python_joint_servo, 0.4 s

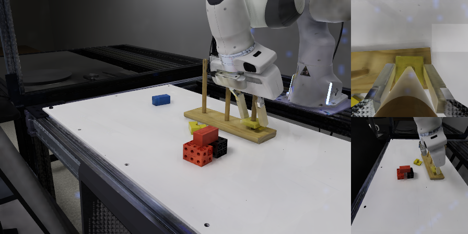R joints -19 16 27 -133 -4 124 -124, 396 69 52, -41 0 -91, 0 100 0, 49. Camera 1068 589 352, -58 -74 -34, -79 62 0
arm.servo_j([-0.336, 0.286, 0.475, -2.329, -0.065, 2.169, -2.166])
arm.gripper.move(0.049)

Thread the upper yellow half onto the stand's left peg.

arm.servo_j([-0.335, 0.315, 0.476, -2.310, -0.071, 2.169, -2.155])
arm.gripper.move(0.007)
